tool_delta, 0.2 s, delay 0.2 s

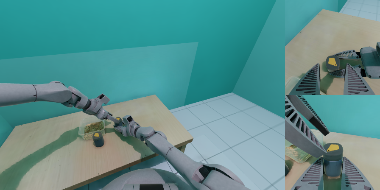R -187 647 600, -64 43 64, 71 0 71, 60. L -206 569 584, 40 82 40, 71 0 -71, 78. Base. Camera 685, -1 54 84, 100 1 0

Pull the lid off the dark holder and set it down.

R500500500500500500495 L500501520500500500501 B500500500
